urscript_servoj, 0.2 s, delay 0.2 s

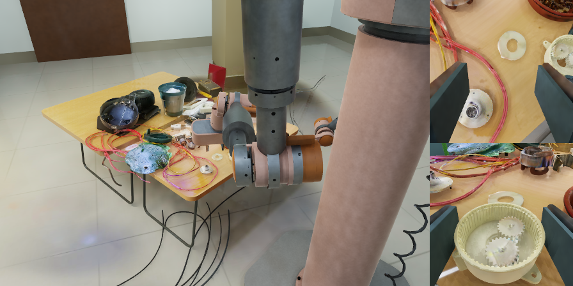R joints 109 -94 -134 -20 7 -37 7, 419 -46 29, 78 56 -27, 58 -81 0, 52. L joints -88 -96 138 -78 11 45 -11, 444 44 86, 44 -39 -81, -65 -76 1, 43. Camera -161 687 653, 58 -62 -53, -73 -69 0
servoj([1.9100, -1.6324, -2.3367, -0.3537, 0.1230, -0.6398, 0.1187]) # right
rq_move(85) # right
servoj([-1.5425, -1.6737, 2.4028, -1.3536, 0.1999, 0.7884, -0.1903]) # left
rq_move(113) # left

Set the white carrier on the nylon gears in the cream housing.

servoj([1.9073, -1.6317, -2.3372, -0.3513, 0.1222, -0.6386, 0.1162]) # right
rq_move(102) # right
servoj([-1.4941, -1.6648, 2.3811, -1.3789, 0.3530, 0.8090, -0.4115]) # left
